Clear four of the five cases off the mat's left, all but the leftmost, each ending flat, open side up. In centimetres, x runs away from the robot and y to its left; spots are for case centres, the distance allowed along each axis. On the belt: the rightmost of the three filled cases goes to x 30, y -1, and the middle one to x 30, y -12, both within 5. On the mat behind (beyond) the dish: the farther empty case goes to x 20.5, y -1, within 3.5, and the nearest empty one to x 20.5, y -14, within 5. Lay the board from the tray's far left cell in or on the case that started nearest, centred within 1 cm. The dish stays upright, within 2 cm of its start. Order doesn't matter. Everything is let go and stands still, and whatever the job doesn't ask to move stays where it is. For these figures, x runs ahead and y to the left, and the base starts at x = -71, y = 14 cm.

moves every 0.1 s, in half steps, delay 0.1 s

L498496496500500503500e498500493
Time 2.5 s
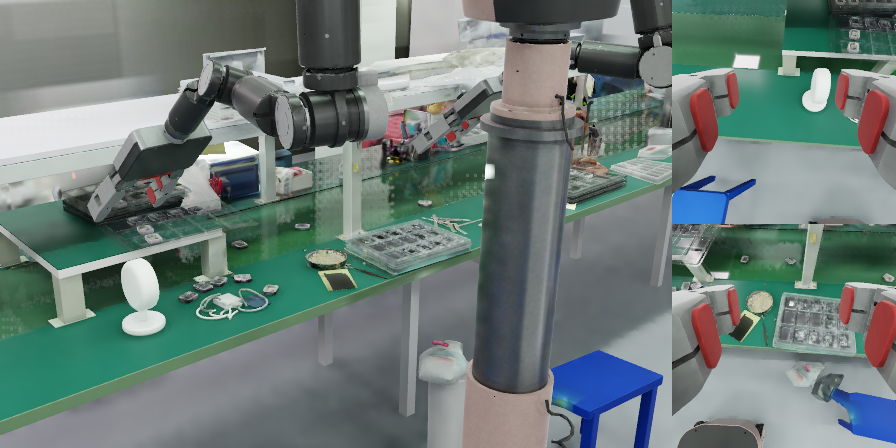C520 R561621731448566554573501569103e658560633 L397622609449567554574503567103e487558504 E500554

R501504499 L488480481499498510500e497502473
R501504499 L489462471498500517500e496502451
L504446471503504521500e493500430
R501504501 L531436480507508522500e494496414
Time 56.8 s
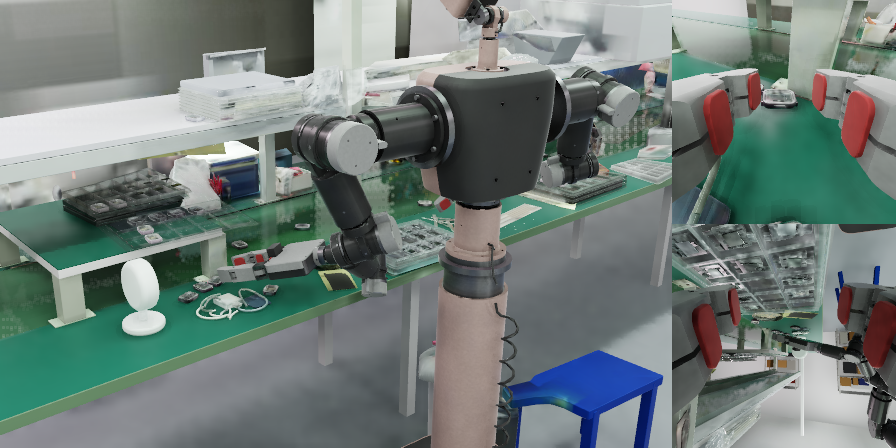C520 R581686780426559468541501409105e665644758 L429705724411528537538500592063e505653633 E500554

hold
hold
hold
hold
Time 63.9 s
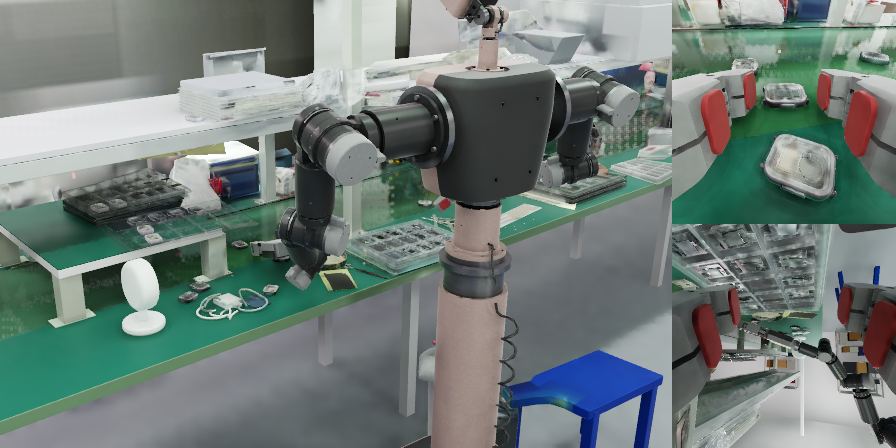C520 R581686780426559467541501409105e665644758 L450711781461533586591500542073e478645643 E500554

hold
hold
hold
hold
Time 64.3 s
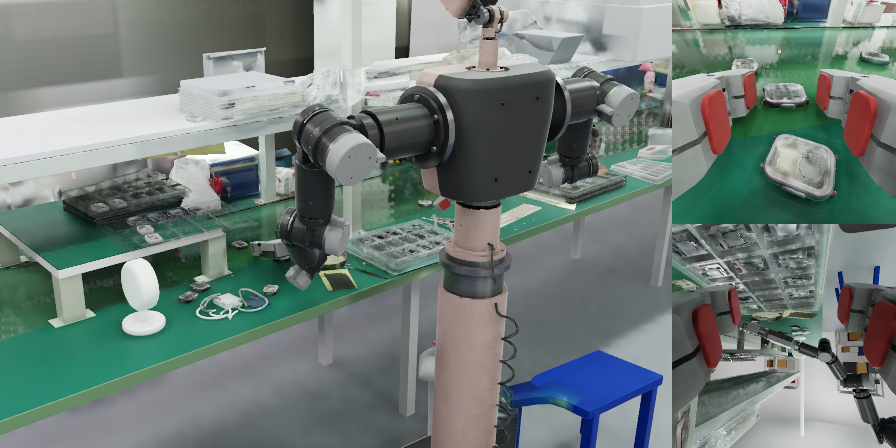C520 R581686780426559467541501409105e665644758 L450711781461533586591500542073e478645643 E500554

hold
hold
hold
L499500502500500500505
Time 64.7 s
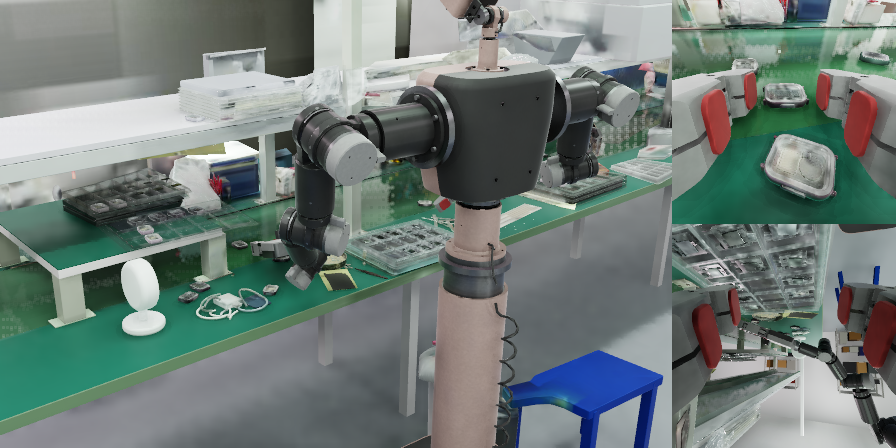C520 R581686780426559467541501409105e665644758 L450711781461533586591500542073e478645643 E500554

hold
hold
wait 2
L503478492
L506456482
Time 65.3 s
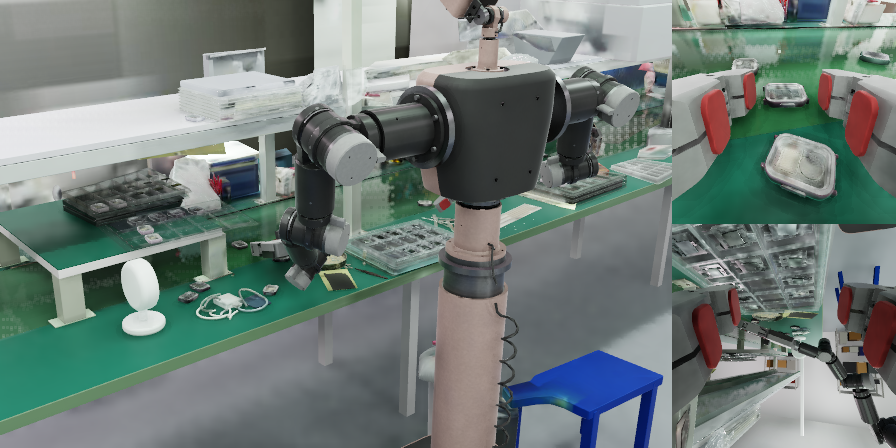C520 R581686780426559467541501409105e665644758 L451708781461533586591500541072e479648639 E500554

L505462442501492498482
L504474407500486497482
L507482390500482497500
L505496376497480498500
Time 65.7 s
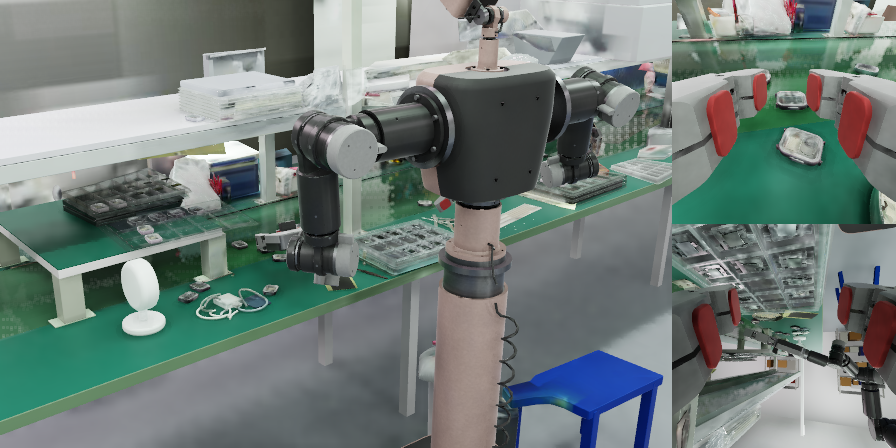C520 R581686780426559468541501409105e665644758 L451700764453533582587500549053e484656622 E500554

L485498379497478498500
L466502382498474496500
L443508393497472498500
L425514405497470498500
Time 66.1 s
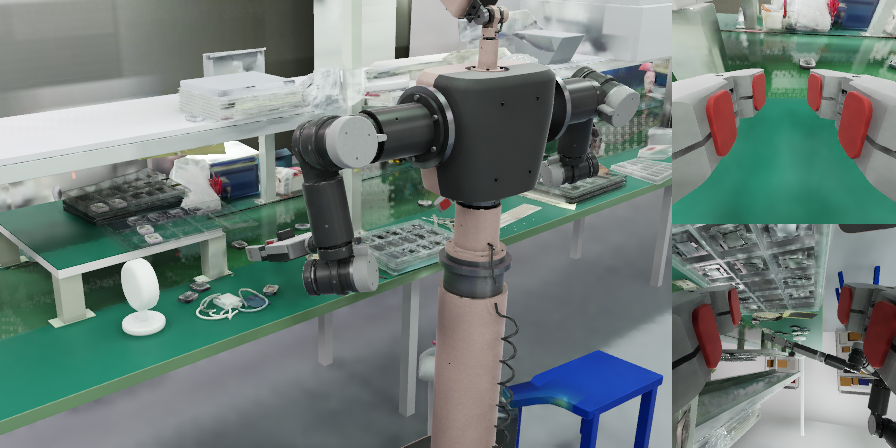C520 R581686780426559468541501409105e665644758 L444701740440536571576499565050e492660609 E500554

L417516414498468499500
L409516418498468499500
L418514429498474499500
L424512434498474499500
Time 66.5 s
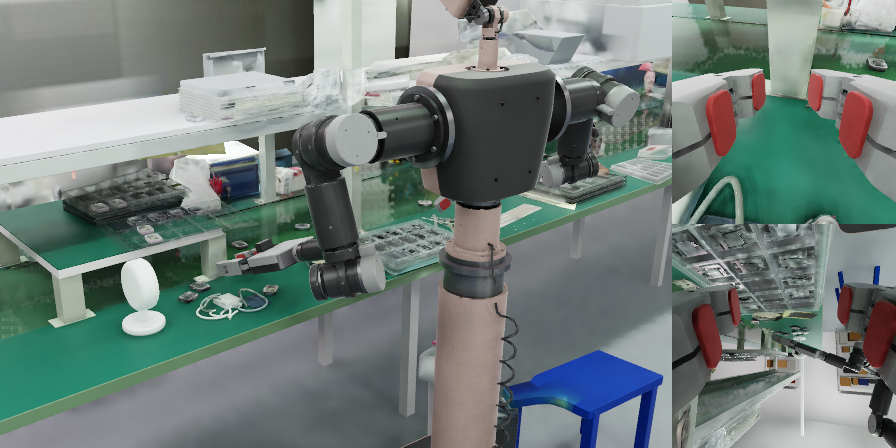C520 R581686780426559468541501409105e665645758 L425703722426537556560500580049e494660606 E500554

L443510452498480499505
L462506468498488499500
L480502483500494500500
L495500497
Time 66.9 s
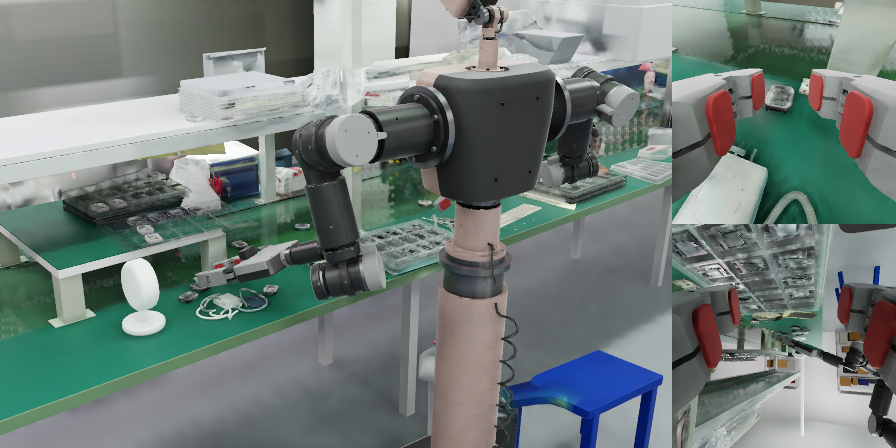C520 R581686780426559468541501409105e665645758 L417705714420538547551500586048e494660606 E500554

hold
hold
hold
hold
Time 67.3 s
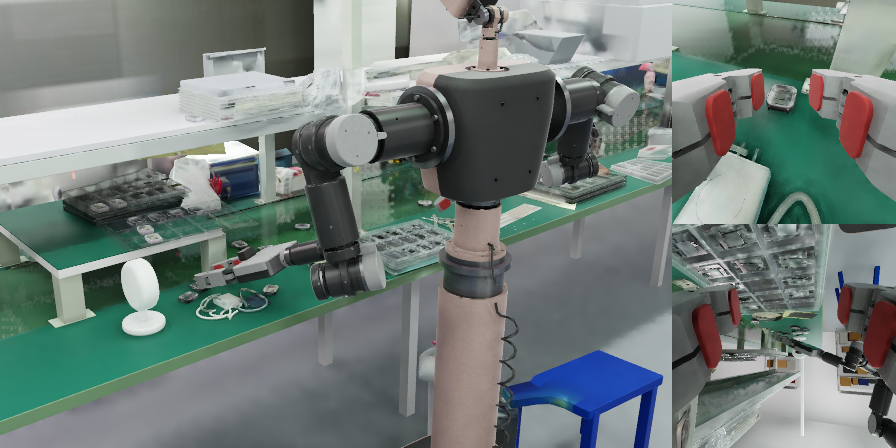C520 R581686780426559467541501409105e665645758 L417705714420538547551500586050e494660606 E500554

hold
L500500500500500500505
hold
hold
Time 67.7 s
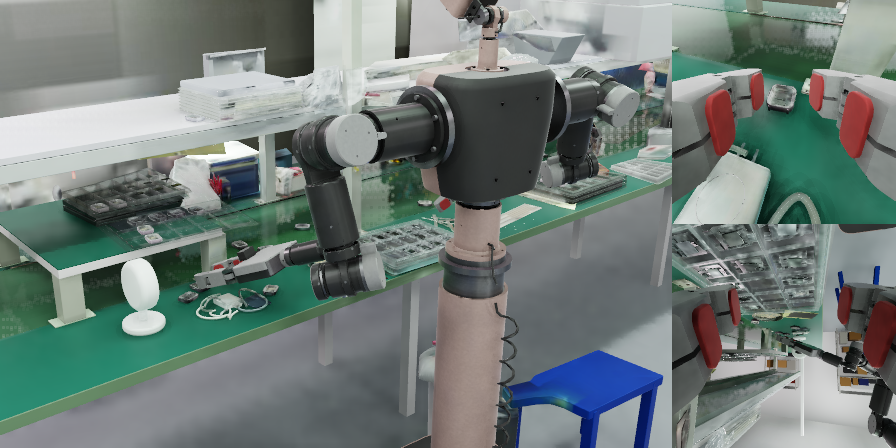C520 R581686780426559468541501409105e665645758 L417705714420538547551500586052e494660606 E500554

hold
hold
hold
hold
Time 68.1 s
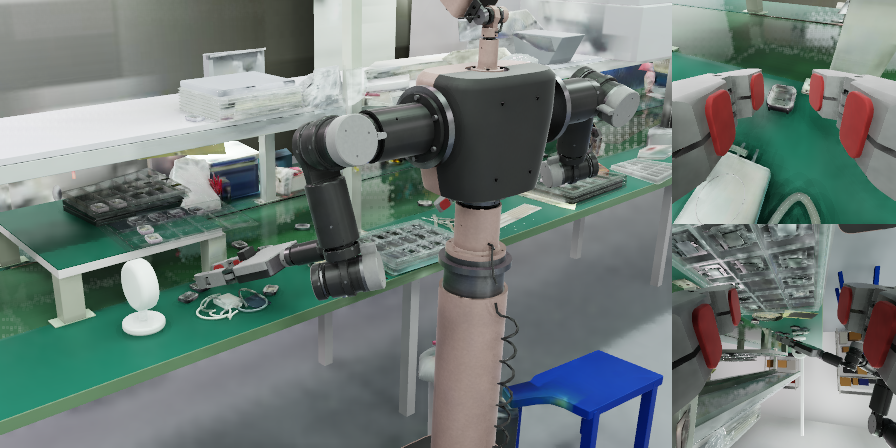C520 R581686780426559467541501409105e665645758 L417705714420538547551500586054e494660606 E500554

hold
hold
L500502500500500500506
hold
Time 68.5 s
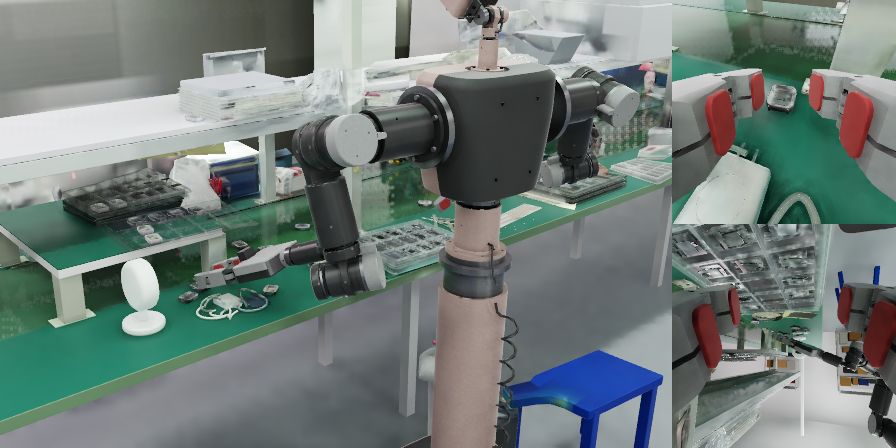C520 R581686780426559468541501409105e665645758 L416705714420538547551500586054e494660606 E500554

hold
hold
hold
hold
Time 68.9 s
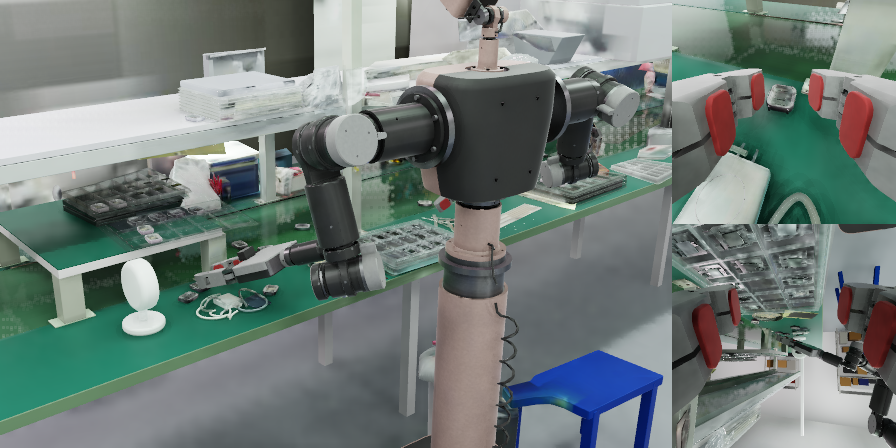C520 R581686780426559468541501409105e665645758 L416705714420538547551500586054e494660606 E500554

hold
hold
hold
hold
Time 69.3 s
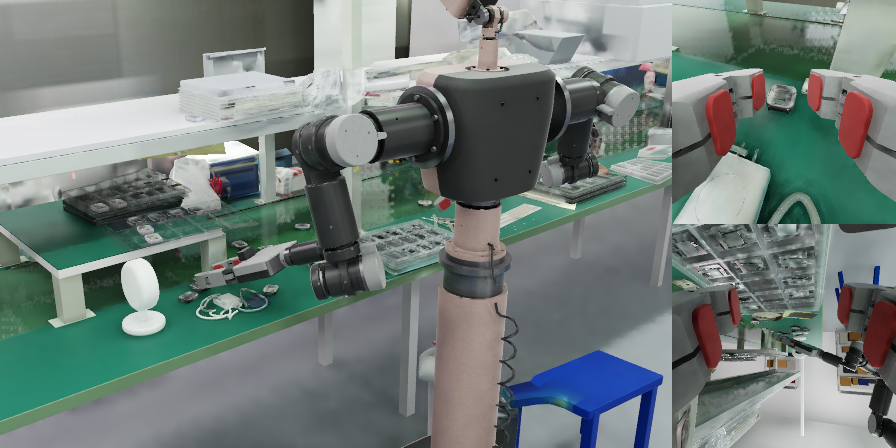C520 R581686780426559468541501409105e665645758 L417705714420538547551500586054e494660606 E500554

hold
hold
hold
hold
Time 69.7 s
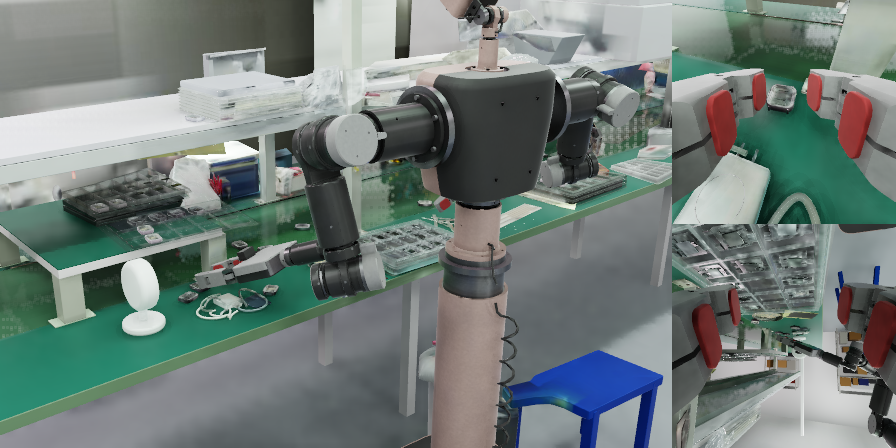C520 R581686780426559468541501409105e665645758 L416705714420538547551500586051e494660606 E500554

hold
hold
hold
hold
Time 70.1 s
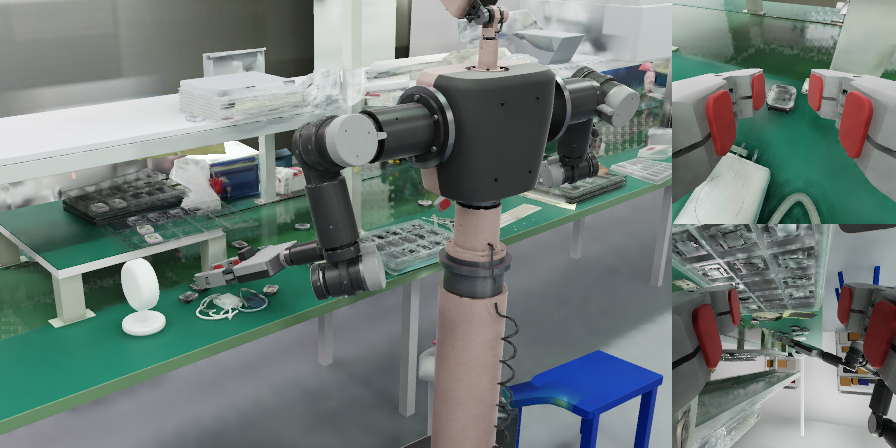C520 R581686780426559468541501409105e665645758 L416705714420538547551500586049e494660606 E500554

hold
hold
hold
hold
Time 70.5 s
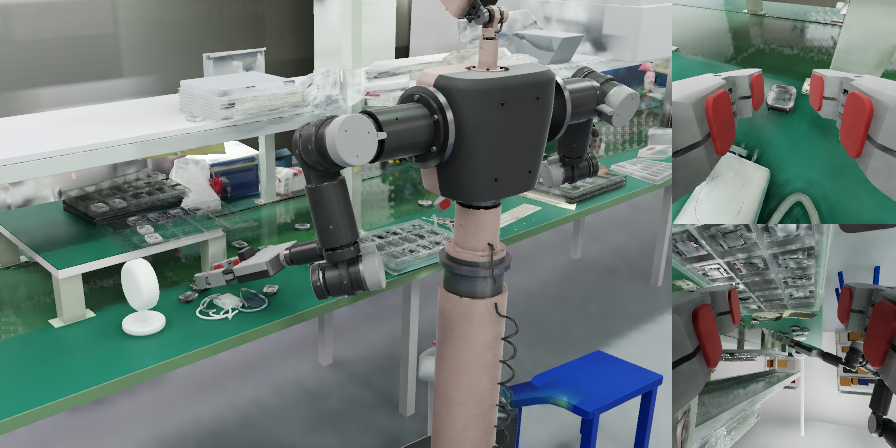C520 R581686780426559468541501409105e665645758 L416705714420538547551500586050e494660606 E500554

hold
hold
hold
hold
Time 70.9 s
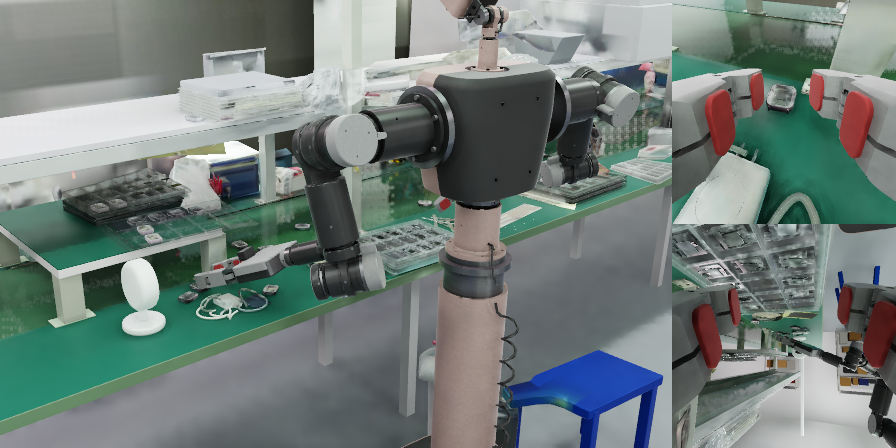C520 R581686780426559468541501409105e665645758 L416705714420538547551500586051e494660606 E500554

hold
L500500500500500500505
hold
hold
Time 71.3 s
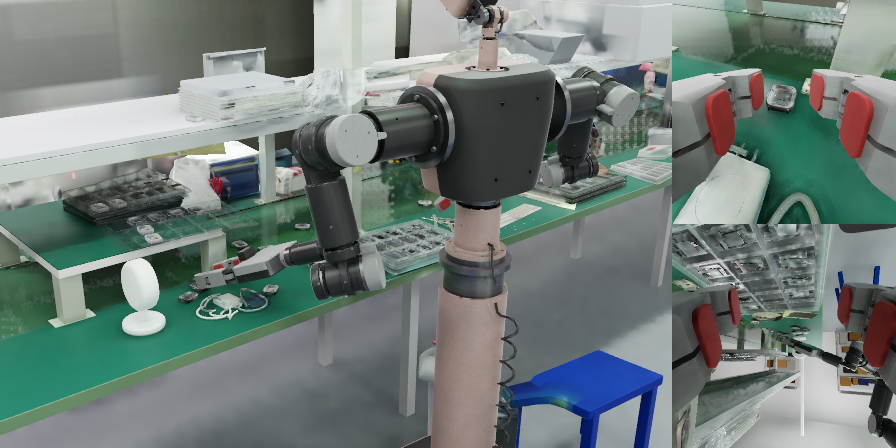C520 R581686780426559467541501409105e665645758 L416705714420538547551500586053e494660606 E500554

hold
hold
L500500500500500500505
hold
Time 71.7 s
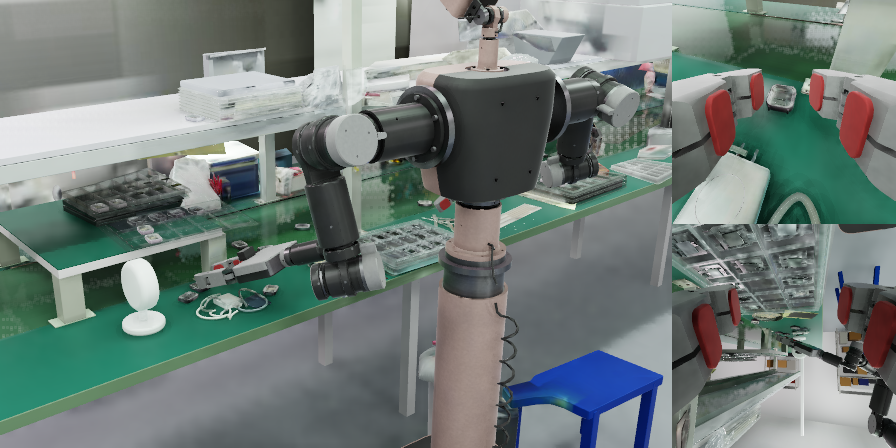C520 R581686780426559467541501409105e665645758 L416705714420538547551500586054e494660606 E500554

hold
hold
hold
hold
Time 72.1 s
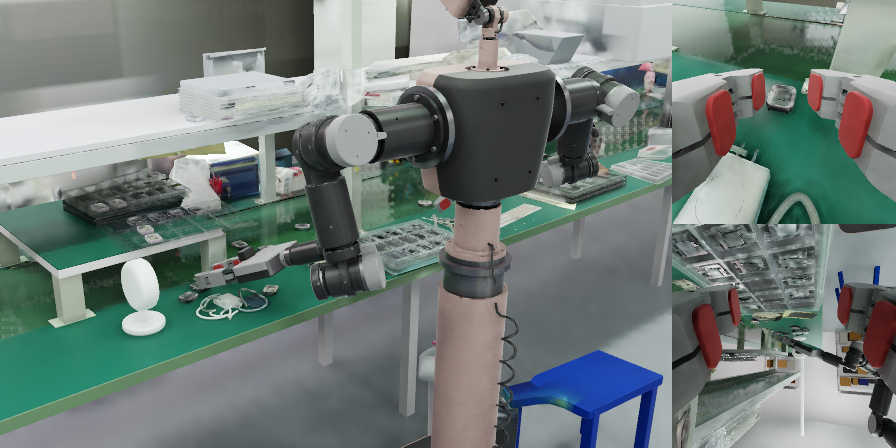C520 R581686780426559468541501409105e665645758 L416705714420538547551500586054e494660606 E500554

hold
hold
hold
L500500500500500500505
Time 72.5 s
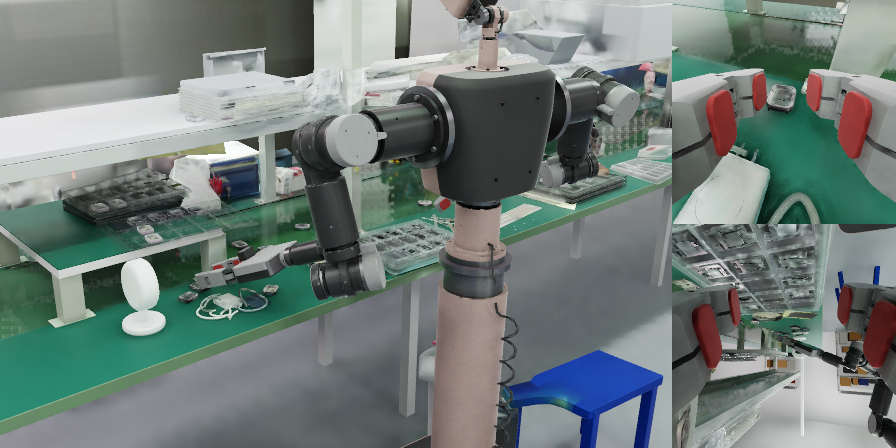C520 R581686780426559467541501409105e665645758 L416705714420538547551500586053e494660606 E500554

hold
L498508499500496500500
L497516498500494500500
L498518499
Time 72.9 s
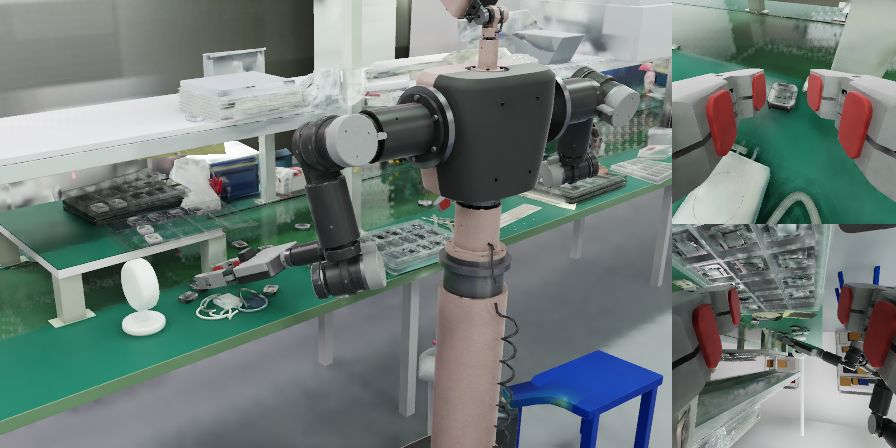C520 R581686780426559467541501409105e665645758 L416707714419538545549500587050e495660607 E500554

L500518500500498500500
L498516503
L495514504
L489508505
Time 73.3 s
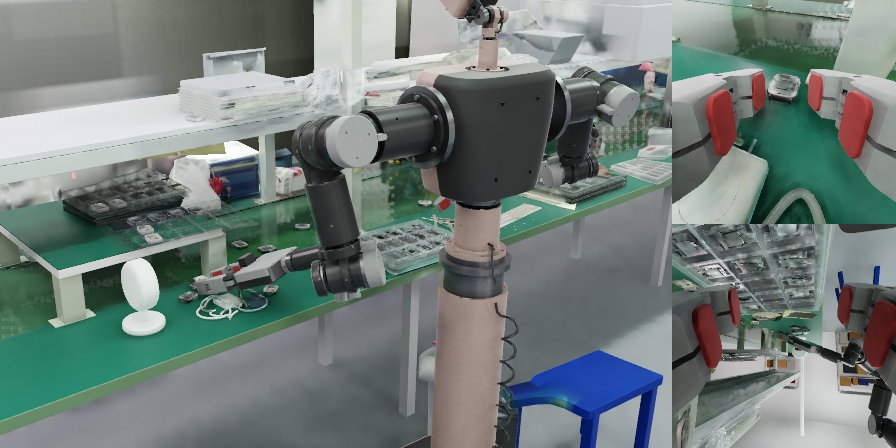C520 R581686780426559467541501409105e665645758 L415710714419538544547500588049e494660610 E500554

L484502506
L483500507
L484500508
L488500506
